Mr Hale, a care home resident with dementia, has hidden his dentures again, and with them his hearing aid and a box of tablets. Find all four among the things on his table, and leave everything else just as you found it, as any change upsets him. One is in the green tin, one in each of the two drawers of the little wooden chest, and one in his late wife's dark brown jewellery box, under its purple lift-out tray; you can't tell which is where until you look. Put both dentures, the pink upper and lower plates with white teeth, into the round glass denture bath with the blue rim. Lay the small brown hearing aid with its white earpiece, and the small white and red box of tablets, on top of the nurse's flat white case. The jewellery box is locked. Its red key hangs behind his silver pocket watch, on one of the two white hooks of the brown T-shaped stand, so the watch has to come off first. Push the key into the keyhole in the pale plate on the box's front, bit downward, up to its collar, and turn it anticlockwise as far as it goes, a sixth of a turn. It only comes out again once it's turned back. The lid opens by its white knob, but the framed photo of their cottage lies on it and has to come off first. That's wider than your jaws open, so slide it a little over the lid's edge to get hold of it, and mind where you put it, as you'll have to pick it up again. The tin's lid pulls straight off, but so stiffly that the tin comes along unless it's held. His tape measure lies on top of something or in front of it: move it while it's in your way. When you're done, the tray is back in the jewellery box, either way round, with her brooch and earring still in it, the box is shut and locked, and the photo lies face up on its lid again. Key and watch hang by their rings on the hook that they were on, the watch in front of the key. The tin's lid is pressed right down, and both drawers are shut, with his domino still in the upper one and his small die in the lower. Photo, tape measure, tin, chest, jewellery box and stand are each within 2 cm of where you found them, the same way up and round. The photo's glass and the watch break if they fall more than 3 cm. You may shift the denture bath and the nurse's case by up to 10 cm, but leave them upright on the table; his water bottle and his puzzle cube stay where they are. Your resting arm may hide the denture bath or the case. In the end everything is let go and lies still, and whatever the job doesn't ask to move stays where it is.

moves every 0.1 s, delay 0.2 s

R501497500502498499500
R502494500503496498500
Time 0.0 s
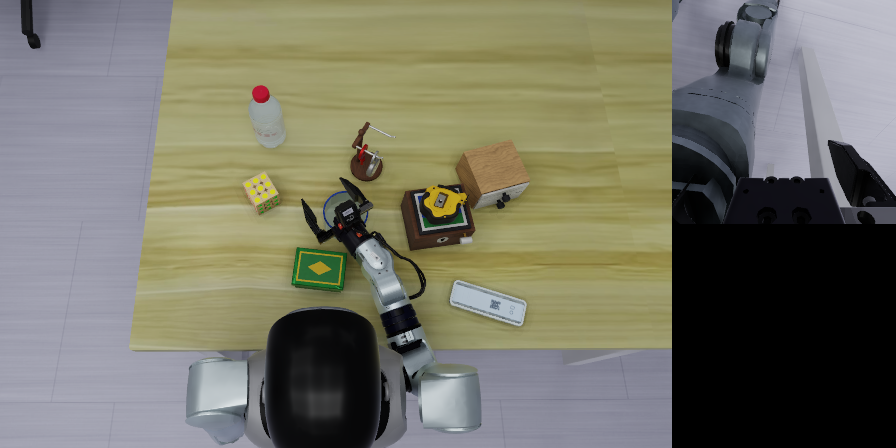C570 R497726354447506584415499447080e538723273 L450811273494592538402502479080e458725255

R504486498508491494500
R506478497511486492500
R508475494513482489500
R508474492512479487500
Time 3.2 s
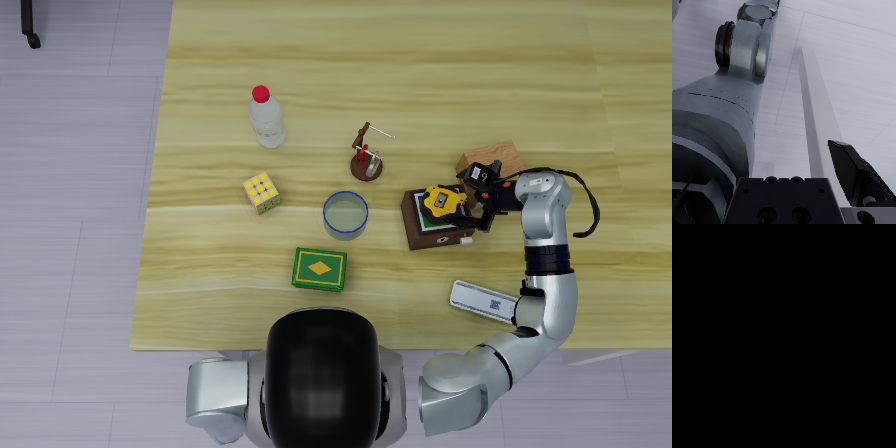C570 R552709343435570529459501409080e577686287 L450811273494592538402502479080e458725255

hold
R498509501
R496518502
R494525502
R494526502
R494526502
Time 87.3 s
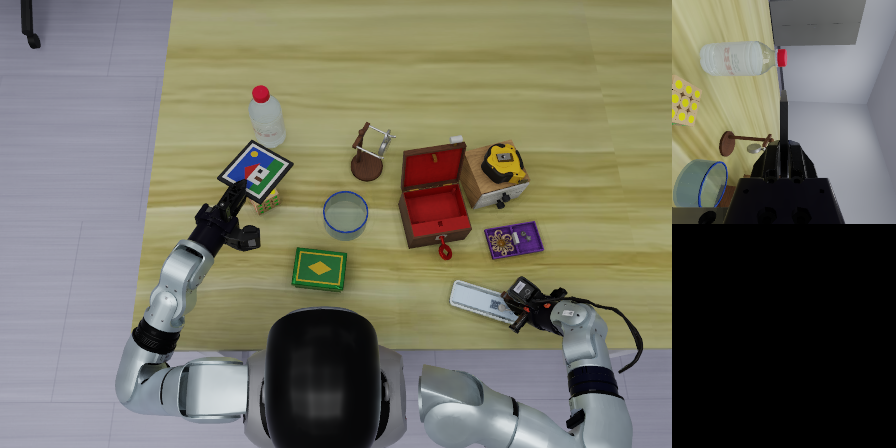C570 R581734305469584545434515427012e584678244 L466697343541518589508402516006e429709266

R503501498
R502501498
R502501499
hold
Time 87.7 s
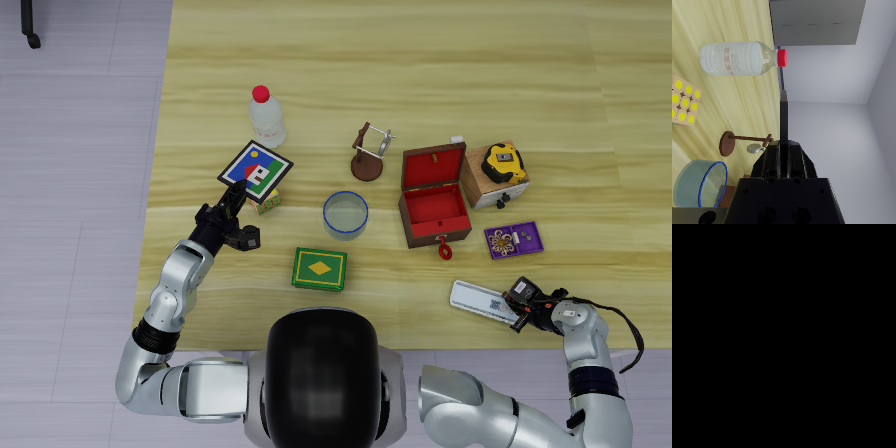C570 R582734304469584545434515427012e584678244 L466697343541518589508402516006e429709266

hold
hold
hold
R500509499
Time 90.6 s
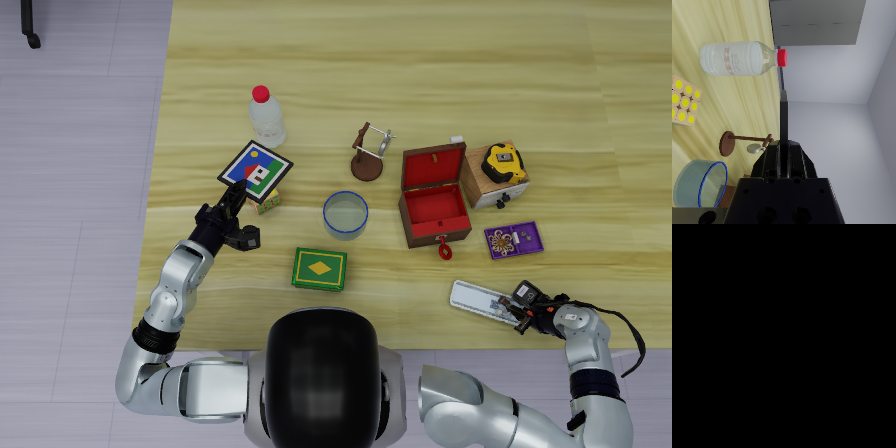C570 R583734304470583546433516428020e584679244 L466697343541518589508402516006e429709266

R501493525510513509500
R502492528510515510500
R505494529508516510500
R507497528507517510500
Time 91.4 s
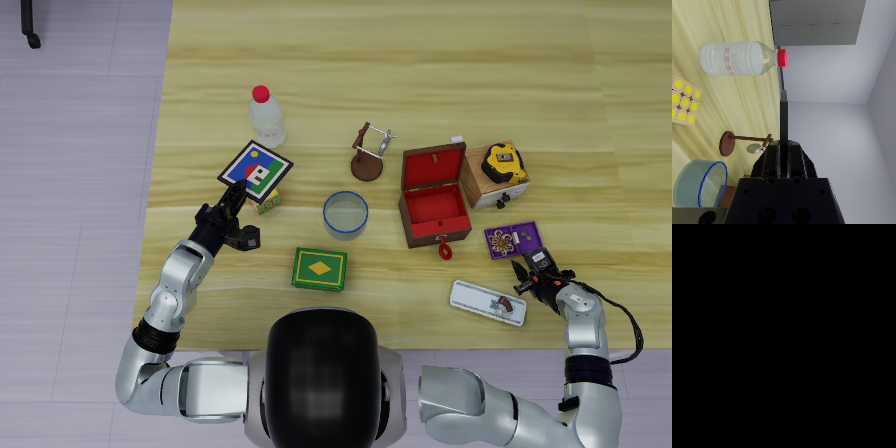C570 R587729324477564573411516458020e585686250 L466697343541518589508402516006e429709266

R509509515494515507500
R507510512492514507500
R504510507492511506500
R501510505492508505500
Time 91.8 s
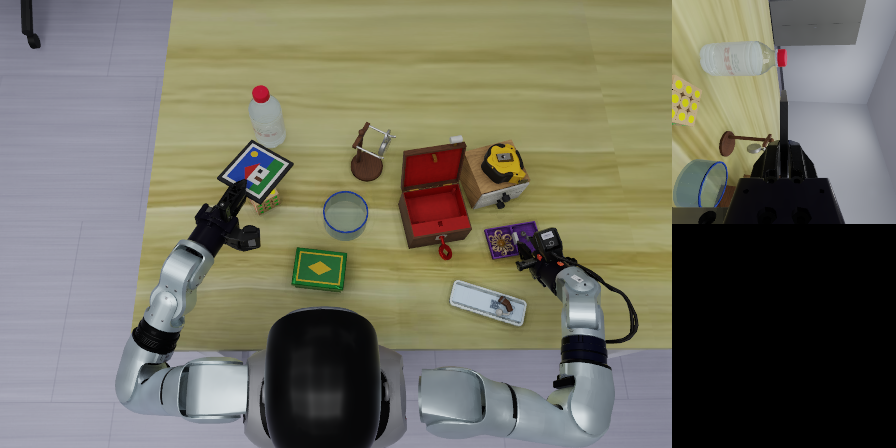C570 R591730331485565574403507475020e585689256 L466697343541518589508402516006e429709266

R499508502494505503500
R498505502496503503500
R498502500
R498499501
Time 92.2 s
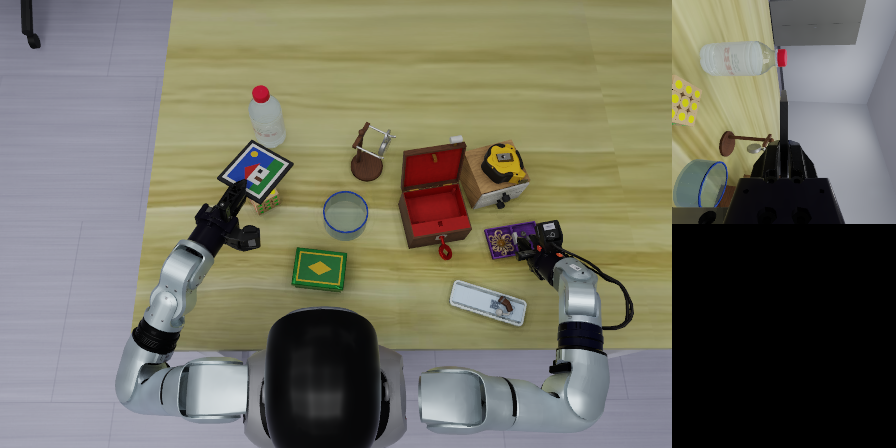C570 R592733332488570570401501483020e585690260 L466697343541518589508402516006e429709266

R498498501
R498498502
R498498502
hold
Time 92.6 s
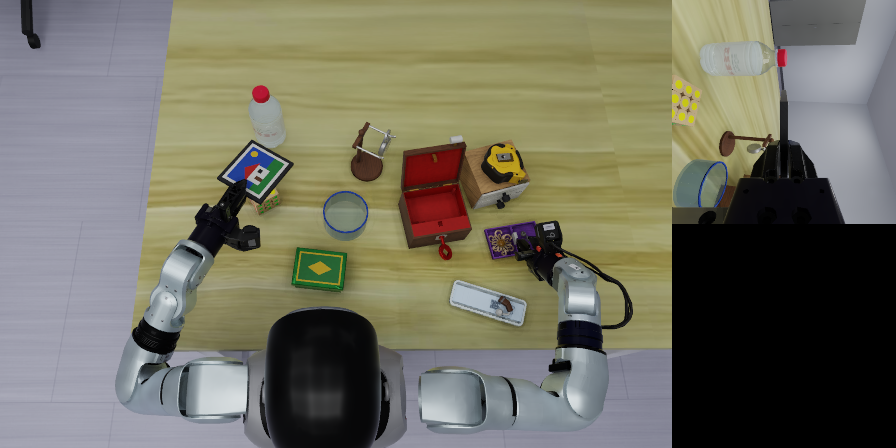C570 R591733332488570570401500484020e585690260 L466697343541518589508402516006e429709266

hold
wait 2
R500505502
R499510504
R500515506
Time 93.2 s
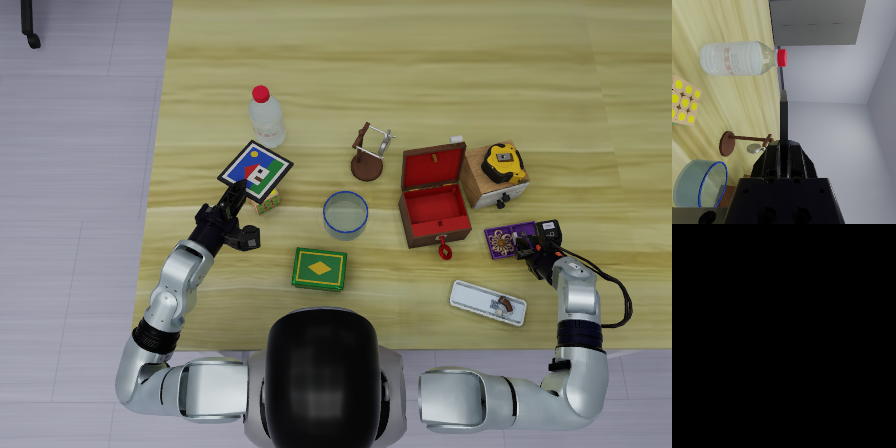C570 R591733333488570570401499483020e585691261 L466697343541518589508402516006e429709266

R501517505
R501518504
R501518504
R500512502
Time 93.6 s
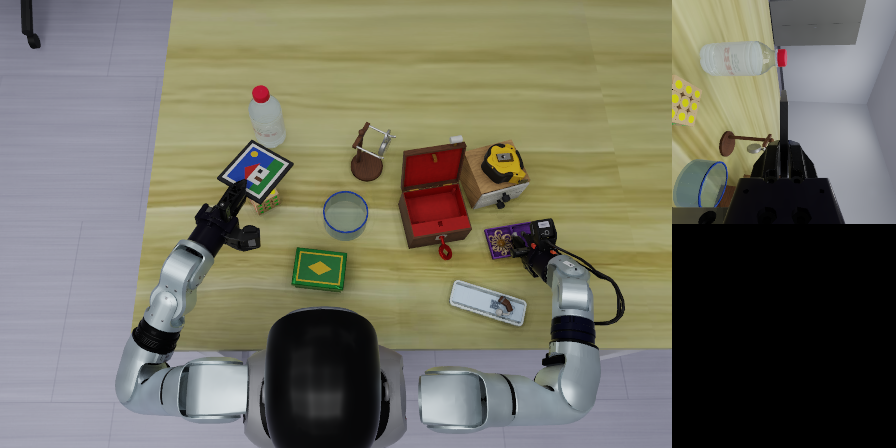C570 R591737335487570571401499484020e584693263 L466697343541518589508402516006e429709266

R501506501
R500502499
hold
hold
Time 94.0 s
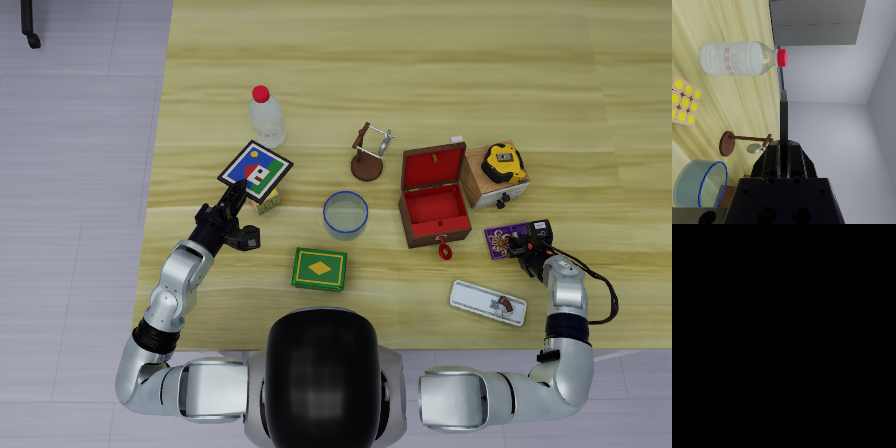C570 R591741336488570570401499484020e583695264 L466697343541518589508402516006e429709266

hold
hold
R500501500500500499481
R500501500500500500481
R500501500500500500493
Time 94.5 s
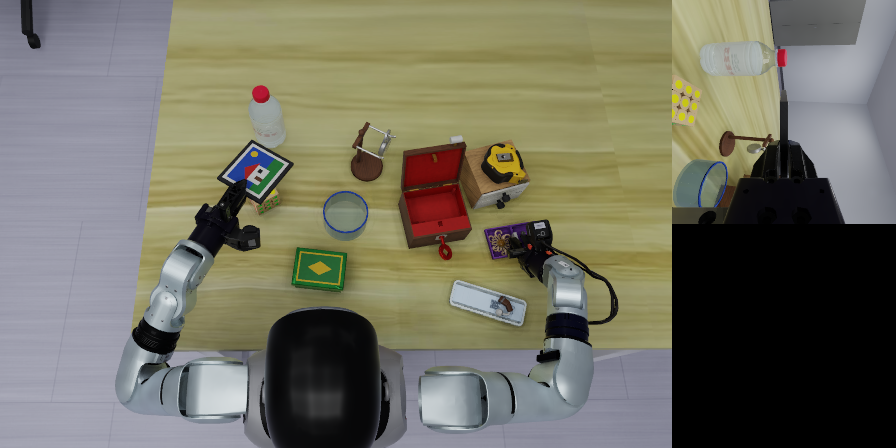C570 R591741336488570570401499483014e583695264 L466697343541518589508402516006e429709266

hold
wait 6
R500494500
R500488499
R499483500
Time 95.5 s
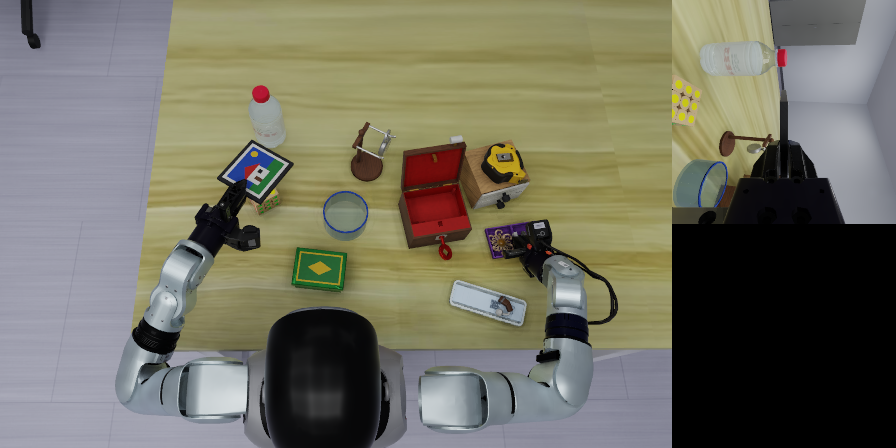C570 R591741336488570570401500483006e583695264 L466697343541518589508402516006e429709266

R499478502
R499479503
R500481502
R497474503503500500496
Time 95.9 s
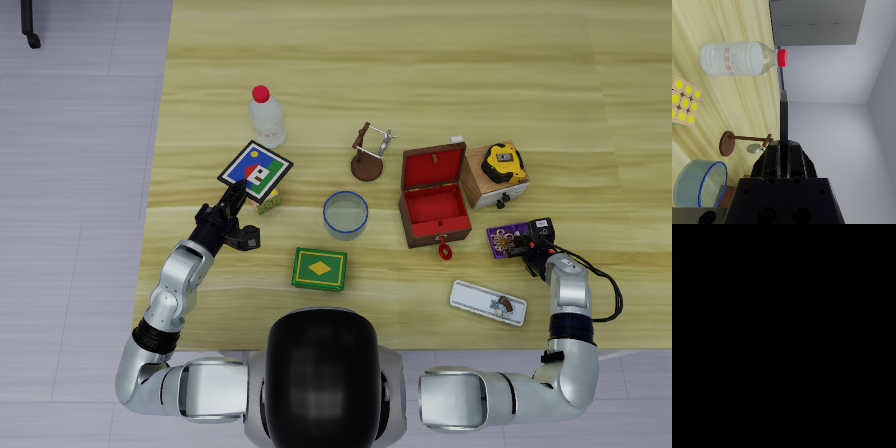C570 R591736335488571569401500483006e584692264 L466697343541518589508402516006e429709266

R494466503504500499496
R480459507504500499496
R470457511504500500496
R463464511504499500496
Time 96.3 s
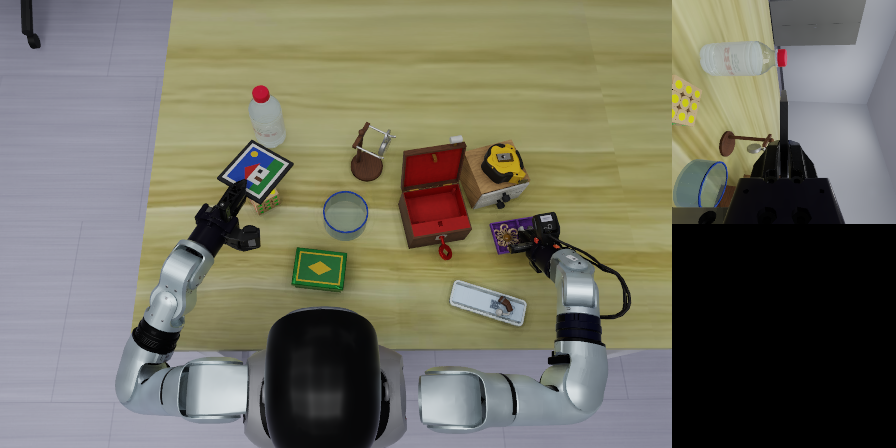C570 R589729335489570570401501484006e585690263 L466697343541518589508402516006e429709266

R464473508504499499496
R466483506504499499496
R467487506503499500496
R470490507503500500496
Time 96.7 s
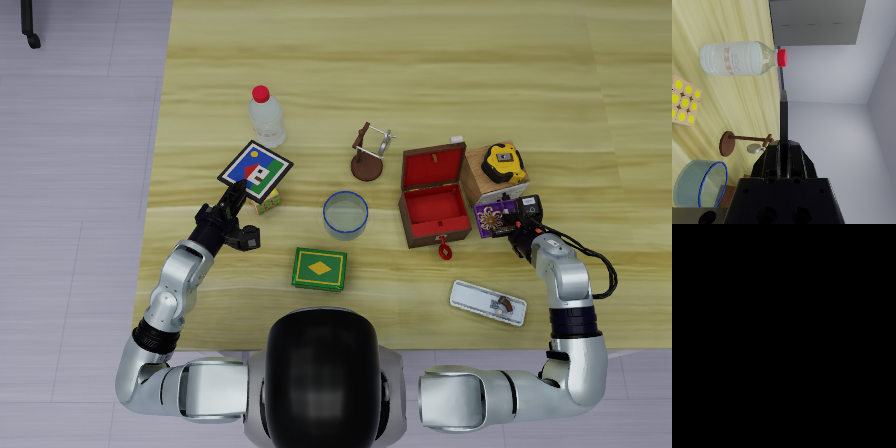C570 R578719339490568573401503484006e585688266 L466697343541518589508402516006e429709266

R471493506503500499496
R472498504502500499496
R472497505503499499496
R473498506503499499496
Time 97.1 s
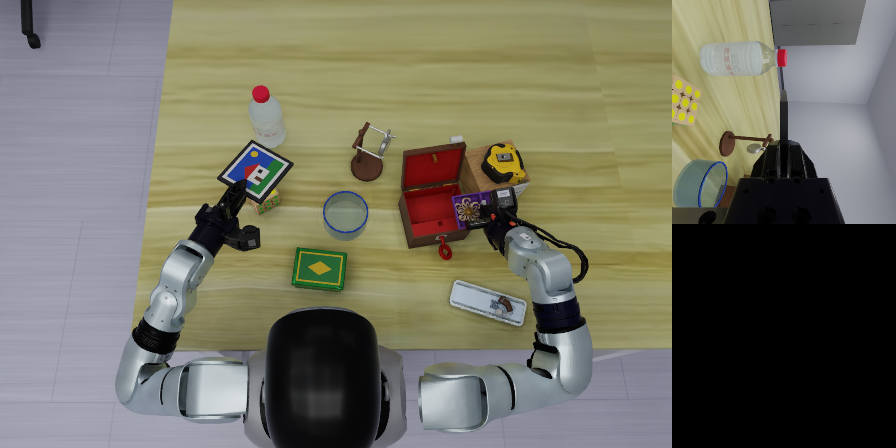C570 R567717343491565575401505485006e583693271 L466697343541518589508402516006e429709266

R473499506503499499496e488515515
R475500506503499499496e487514514
R478501505503499499496
R483501504503500498496
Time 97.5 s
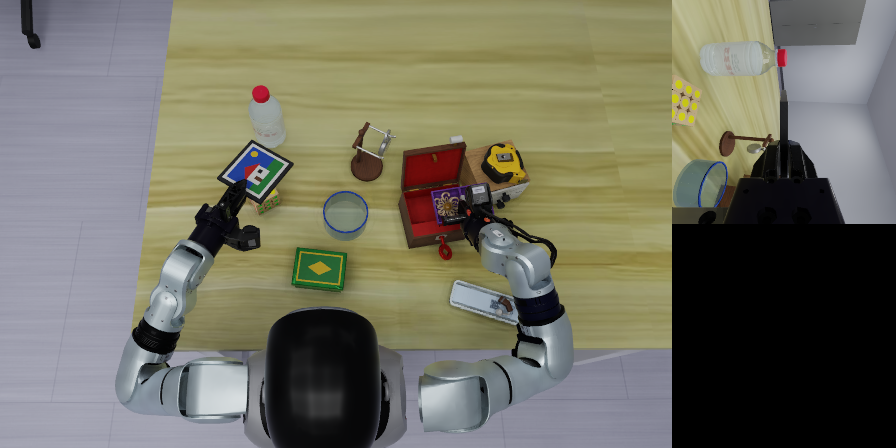C570 R559717345492563577401506484006e580697275 L466697343541518589508402516006e429709266

R484501504
R488499504
R492498503
R494501504
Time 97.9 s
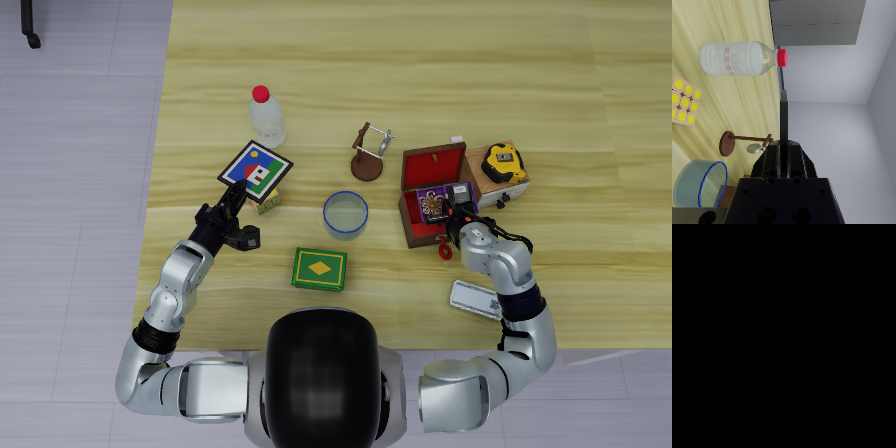C570 R553719346493562578401508485006e576701278 L466697343541518589508402516006e429709266

R494504506
R495507508
R496508509
R497504506
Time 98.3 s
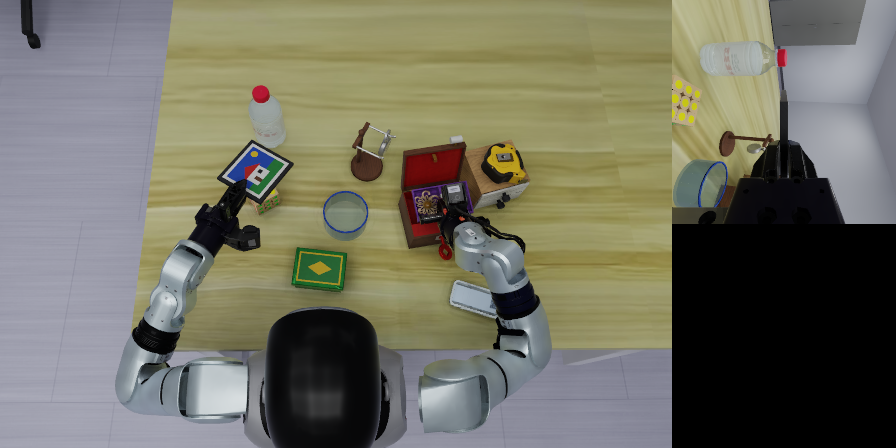C570 R552722348493562578401508485006e575702279 L466697343541518589508402516006e429709266

R498500504
R497497502
R497497502
R497496502
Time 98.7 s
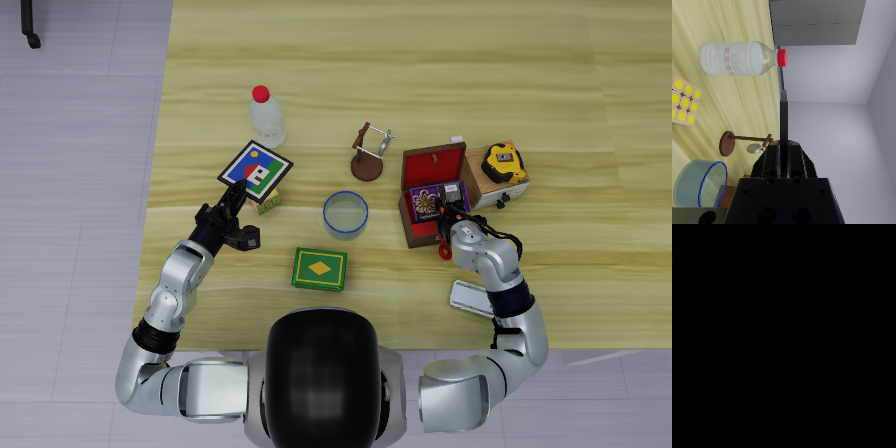C570 R552723349494562578401508485006e575703279 L466697343541518589508402516006e429709266

R498496502
R498496501
R498497501
R499497501
R499498500
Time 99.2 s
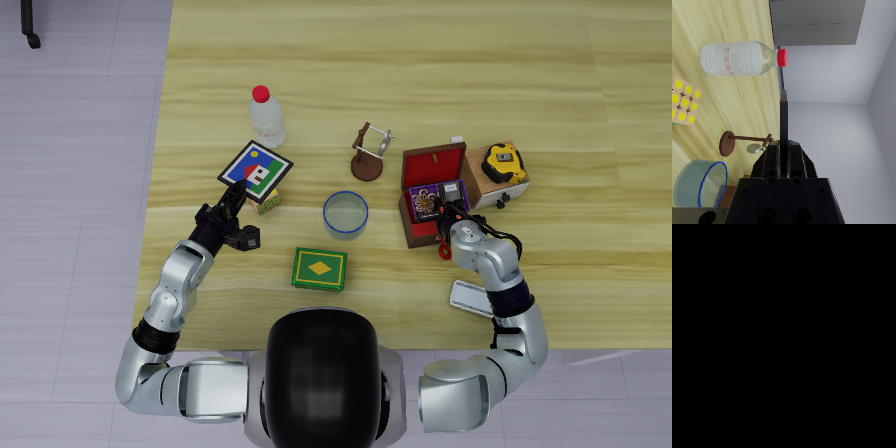C570 R551723349493562578402508485006e574703279 L466697343541518589508402516006e429709266

hold
hold
hold
hold
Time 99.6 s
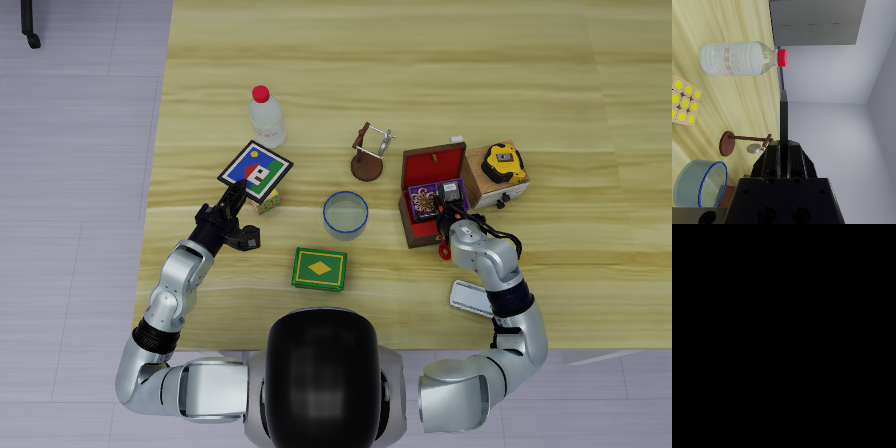C570 R551722349493561579402508484006e574703279 L466697343541518589508402516006e429709266

R500503499
R501506499501500500496
R501508499
R501509499502499500496
R499506497
R497503494
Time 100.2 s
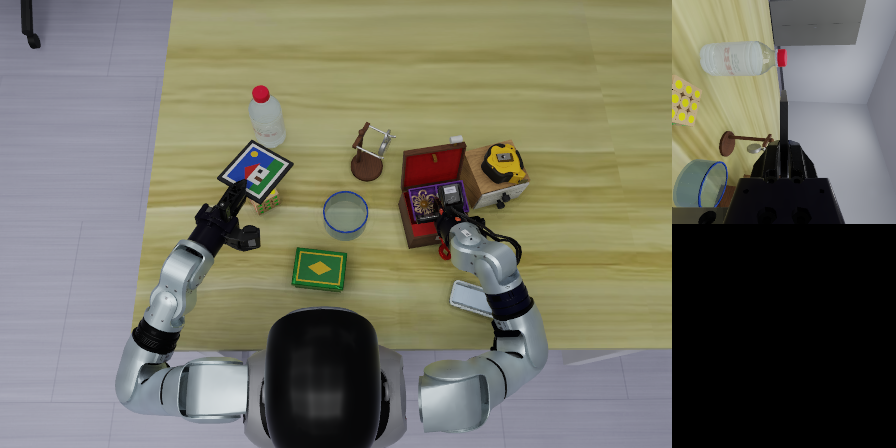C570 R551725349492560579402508484006e575704278 L466697343541518589508402516006e429709266

R496501493
R496501493
R497502494
R498503496
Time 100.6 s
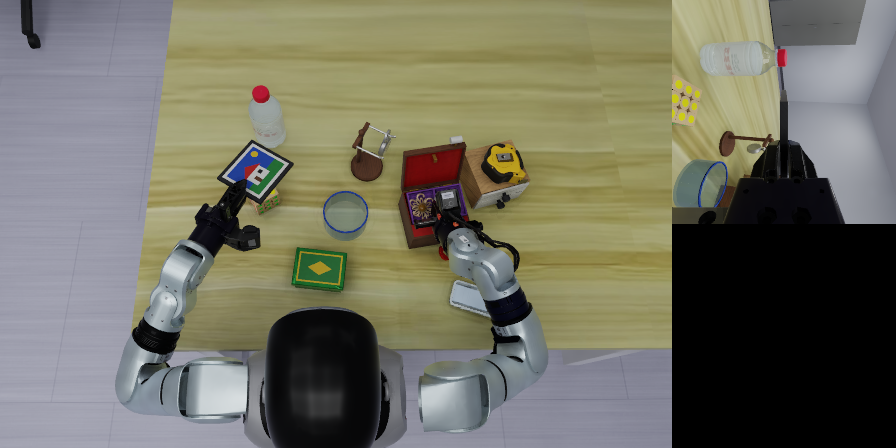C570 R550725347492559581402508484006e575704276 L466697343541518589508402516006e429709266

R499503497
R499503497
R499503497
R499504497
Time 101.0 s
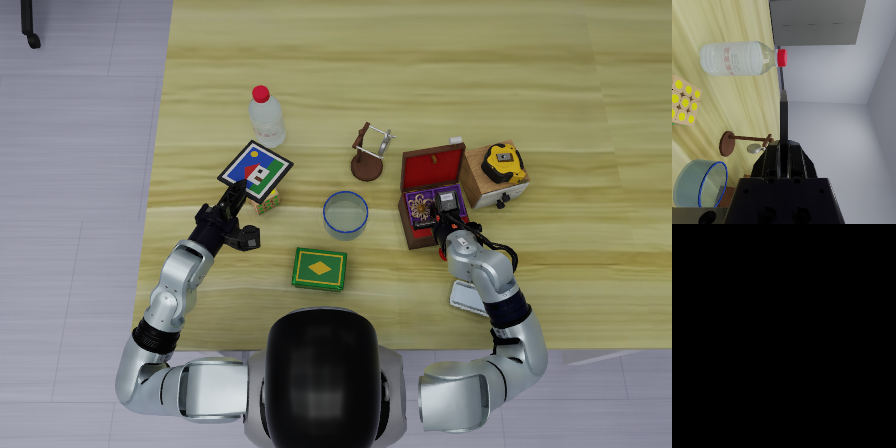C570 R550725347492558581402508484006e575705276 L466697343541518589508402516006e429709266

R499503498
R500503498
R500503498
R500503498
R500503499
R500503499
R500502499
R500502499
R500502499
R500502499
R500504500493500502496
R501507501487499505496
R501509501488499505496
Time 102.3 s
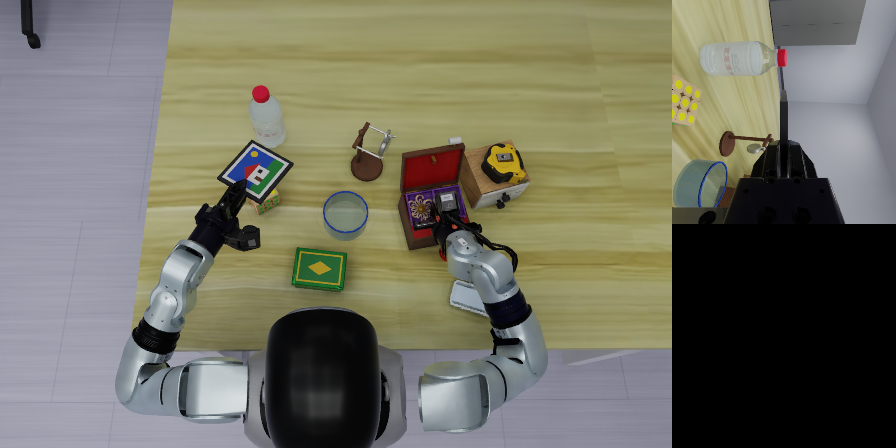C570 R550725347492559580402508484006e575705276 L466697343541518589508402516006e429709266

R501509500492500504496
R502506502497501502496
R502503504499501501496
R501500505
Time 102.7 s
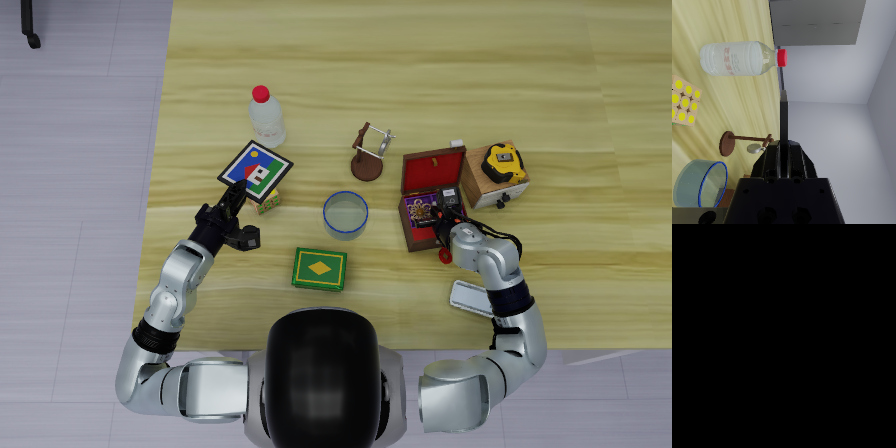C570 R550729346487569571402500482006e574703279 L466697343541518589508402516006e429709266

R501500504
R502499503
R502499503
R501500502
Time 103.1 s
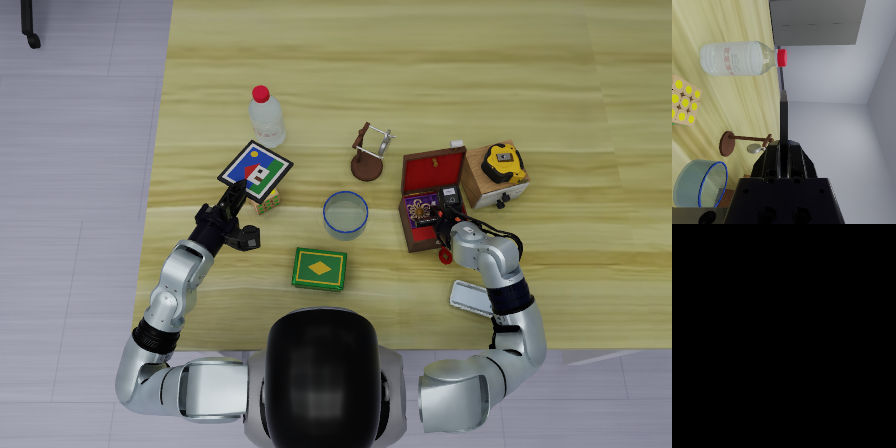C570 R550729347486569571402499482006e574703279 L466697343541518589508402516006e429709266

R501499502
R502499503
R502500502
R500500501501501499516
R499501500501501499516
R500492498501501499511
R500483497
R499477495
R502472499503501501500
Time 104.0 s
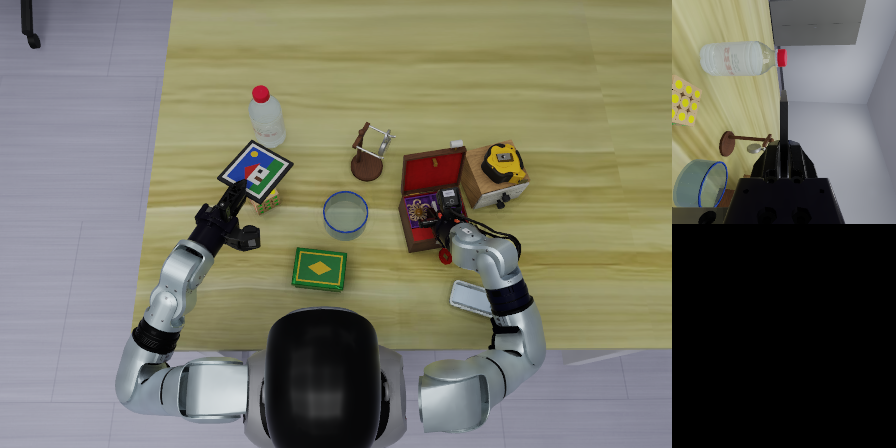C570 R549730345487571569402499482019e574703279 L466697343541518589508402516006e429709266

R503475503505501501517
R503482506505501501517
R505480514509501502510
R507475521513502502500
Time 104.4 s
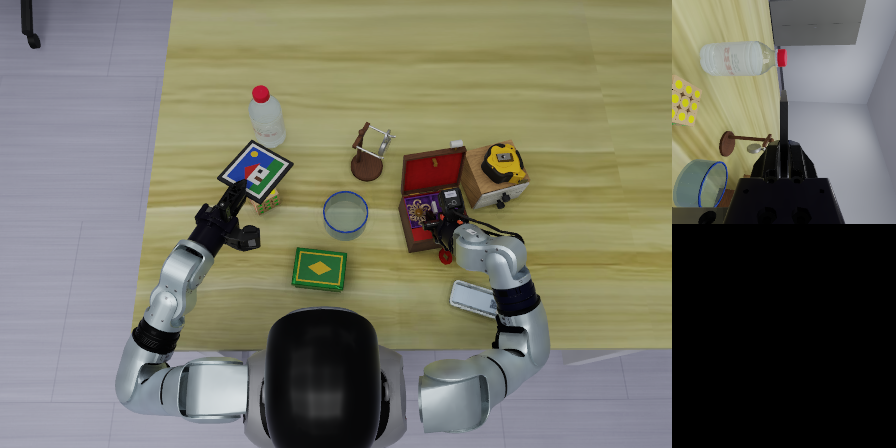C570 R550725343486571569402499481034e575702279 L466697343541518589508402516006e429709266

R512460533520504504500
R513448541525505506500
R515443543527505506500
R515443540526504504500
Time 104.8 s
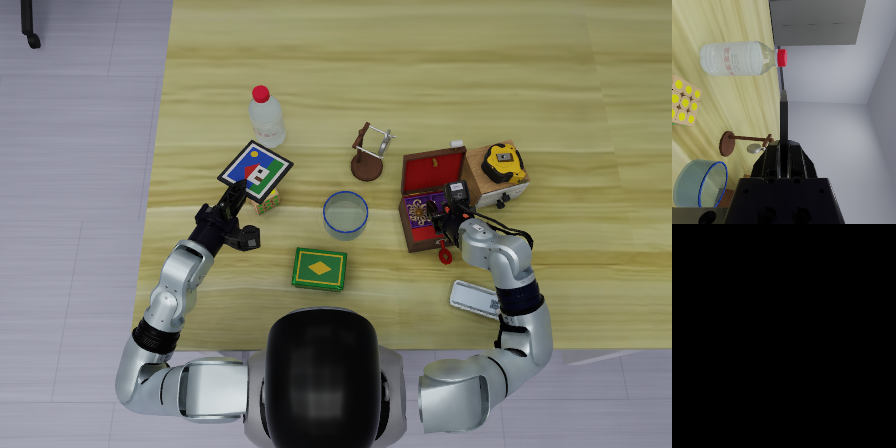C570 R551717350483560578402497481036e576700280 L466697343541518589508402516006e429709266

R514452532522503502500
R513461525518503501500
R509473517512502500500
R507478513509502499500
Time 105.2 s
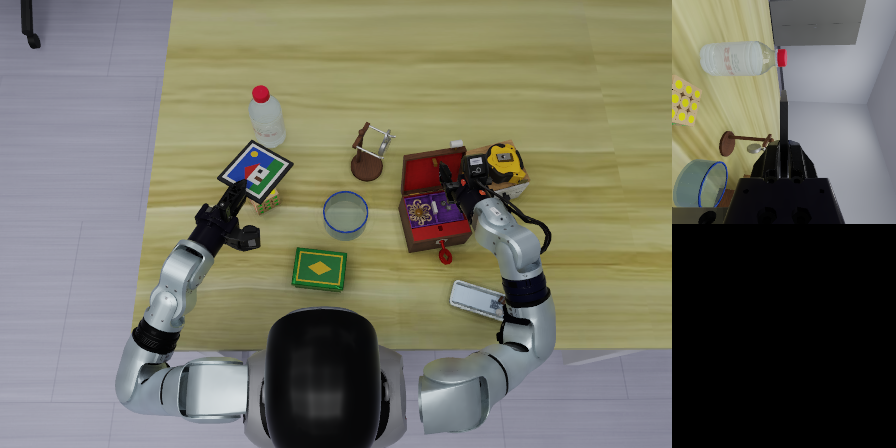C570 R555704360482541590402497482036e576698282 L466697343541518589508402516006e429709266

R505482509507502499500
R505485506506502499500
R504485505506501499500
R504486505506501499500
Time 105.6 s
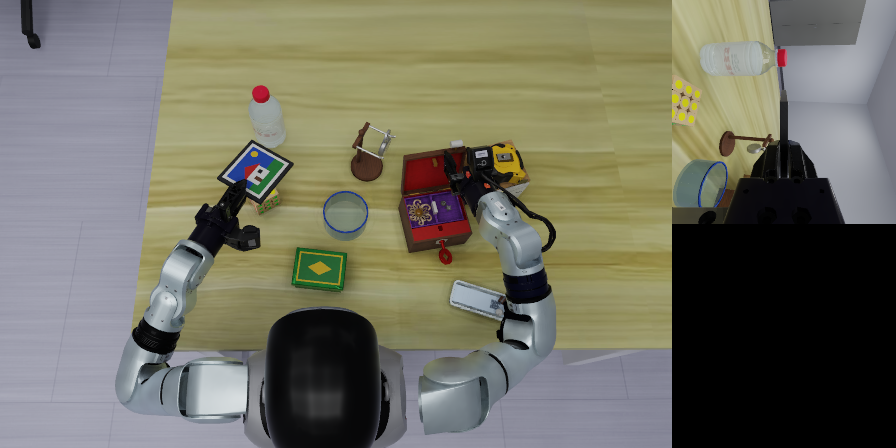C570 R556702362482538591402498482036e576697283 L466697343541518589508402516006e429709266

R504487505505502499500
R504487505505502499500
R503489503504502499500
R503493502
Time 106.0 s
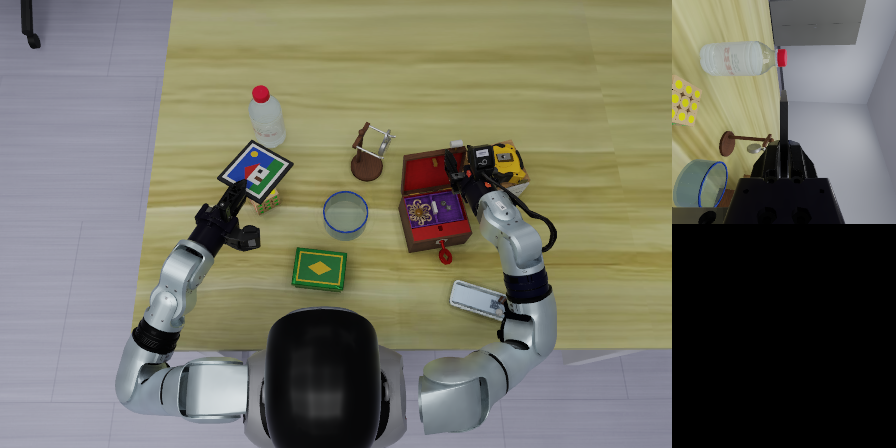C570 R556701362482536592402499481036e576697283 L466697343541518589508402516006e429709266

R501495501
R500496501
R500497500
hold
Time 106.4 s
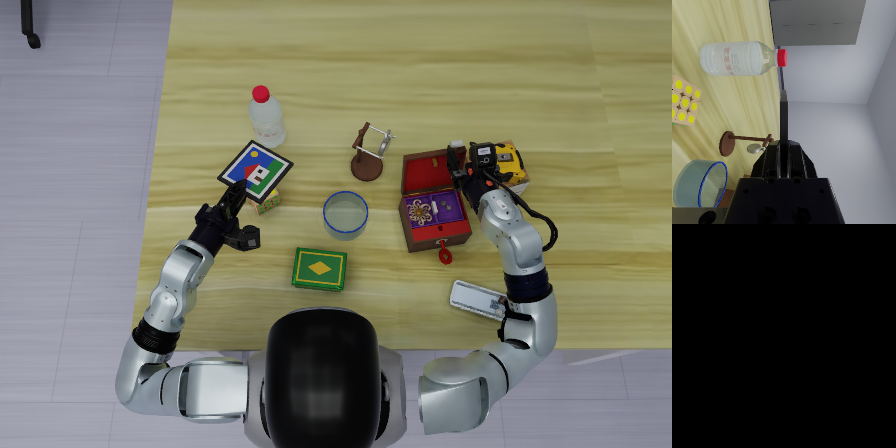C570 R556699363484534593402500483036e576697283 L466697343541518589508402516006e429709266

hold
hold
hold
R499507505
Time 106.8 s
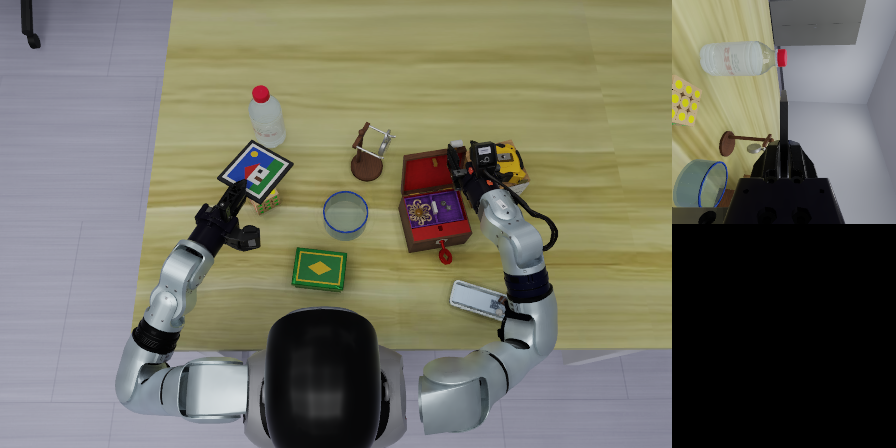C570 R556699363484533593402500483036e576697283 L466697343541518589508402516006e429709266

R498513510
R497518513
R496520513
R497514509
R498508505
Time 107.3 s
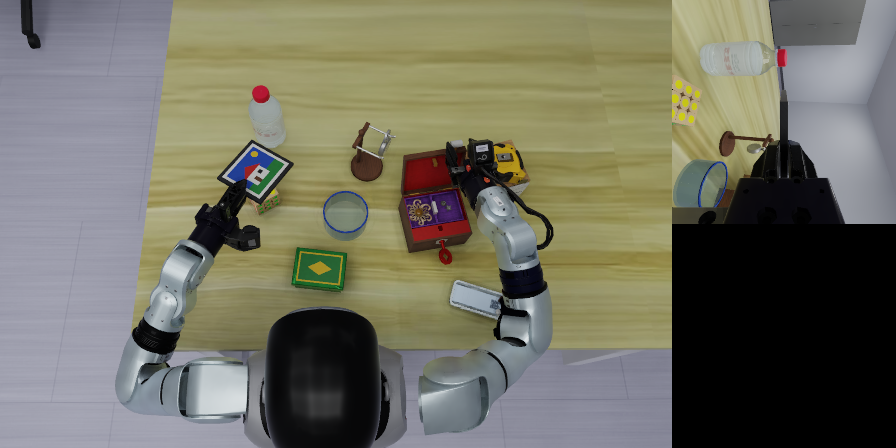C570 R556703367485533593401500484036e575698284 L466697343541518589508402516006e429709266

R497503501
R496502500
R496502500
R496502500
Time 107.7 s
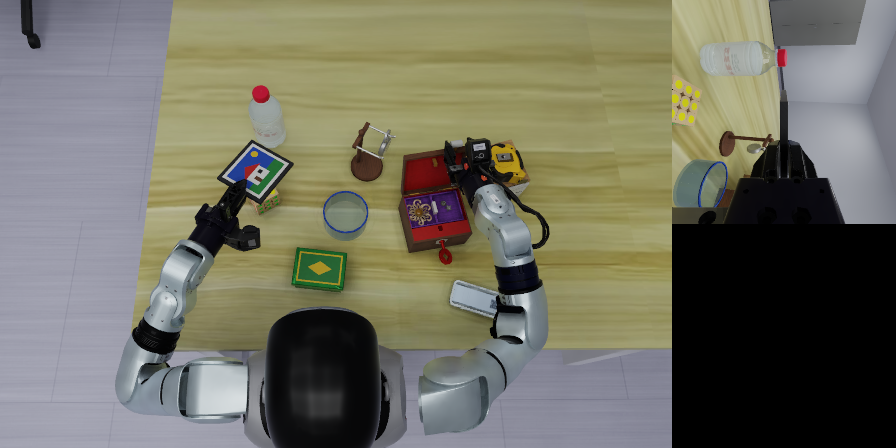C570 R557704368485533593401501484036e574698285 L466697343541518589508402516006e429709266

R497501500
hold
hold
hold
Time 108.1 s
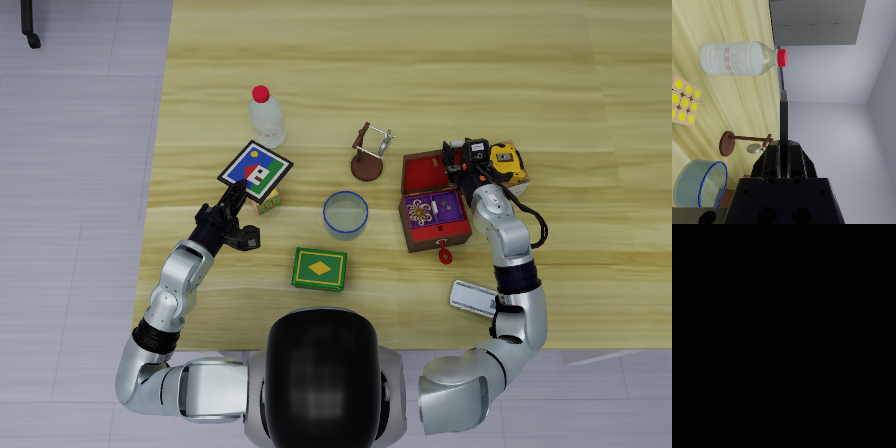C570 R556705368484533593401500483036e574699285 L466697343541518589508402516006e429709266

R500501500499499501474
R500501500499500501474
R501501500500500500484
R501500500500500500491
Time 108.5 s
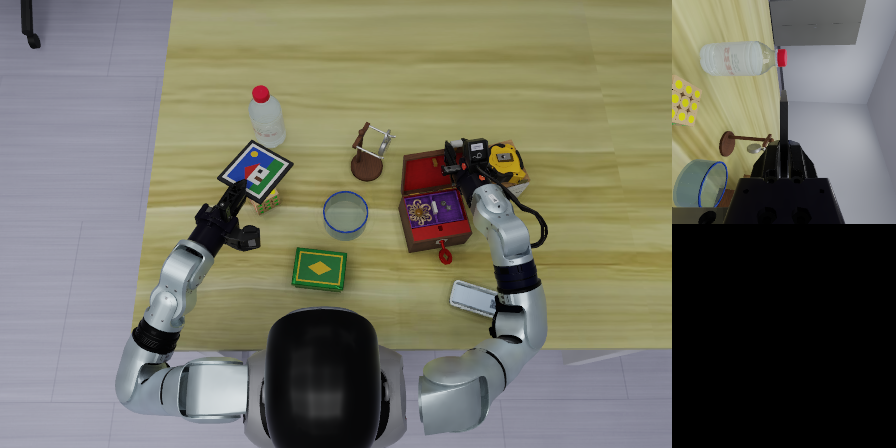C570 R556705368484533593402500483020e573699285 L466697343541518589508402516006e429709266

R500500500500500500491
R501501500500500500491
hold
hold
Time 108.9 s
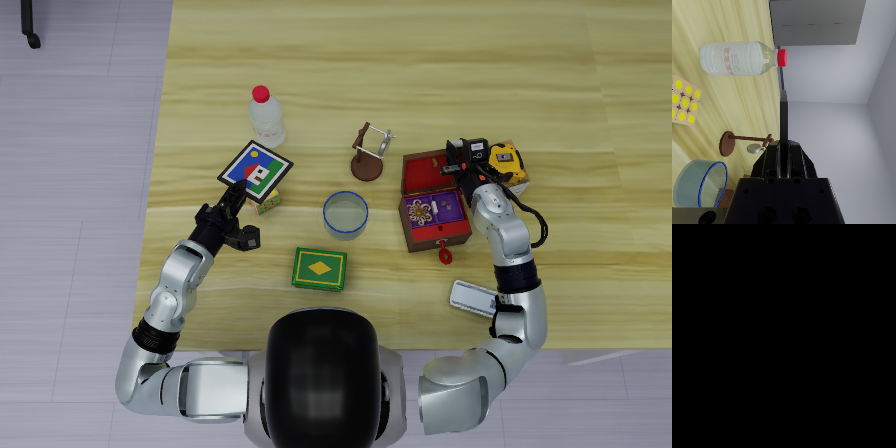C570 R556705368483533593402500482020e574699285 L466697343541518589508402516006e429709266

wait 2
R503498490
R506495480498500500490
R506495473
R507497471497501500490
R507500471
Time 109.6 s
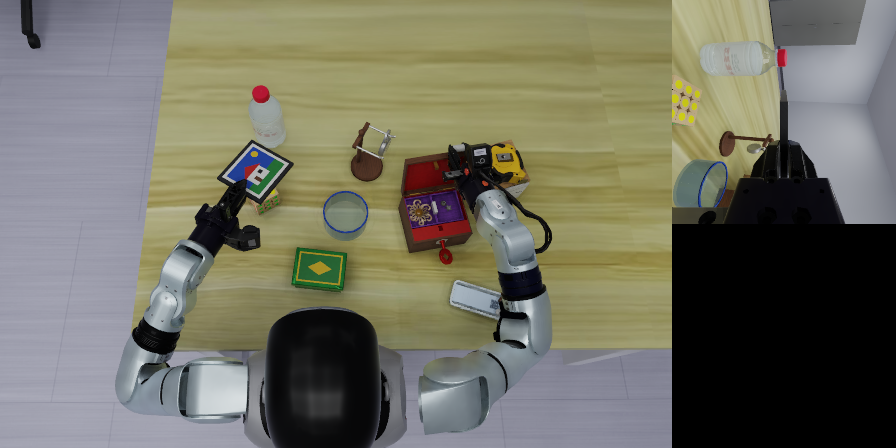C570 R557703363483533593402500481020e576699281 L466697343541518589508402516006e429709266

R506502471497500500490
R506505472
R506508472
R506510472498500500490
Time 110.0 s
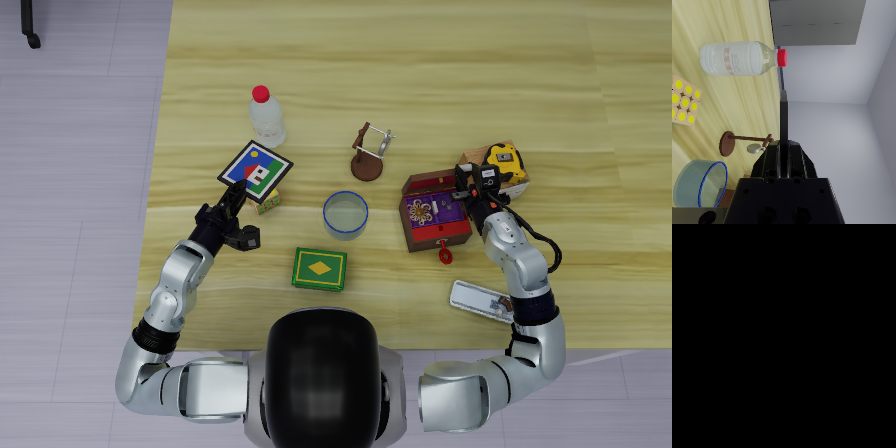C570 R558703354483535592402500482020e579699274 L466697343541518589508402516006e429709266

R505513473497500500490
R505515475497500500490
R505517477
R505519478498501499490
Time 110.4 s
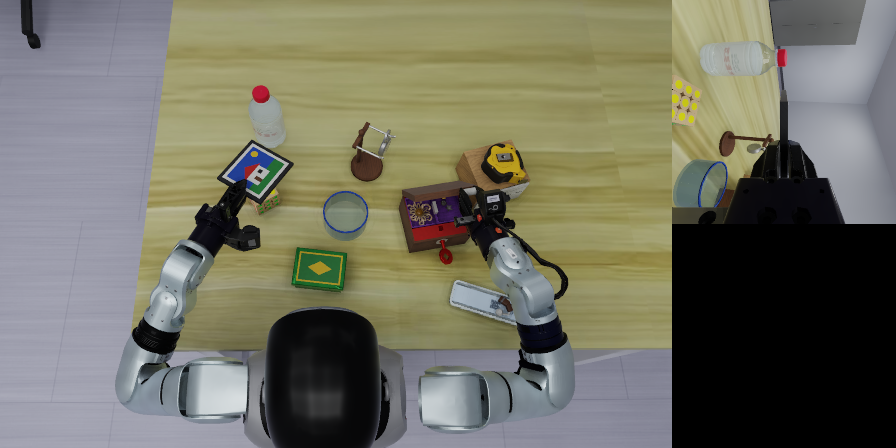C570 R560707345483536592402500482020e581700264 L466697343541518589508402516006e429709266

R504521480
R504523482498500499490
R504523485
R503523488499500500490
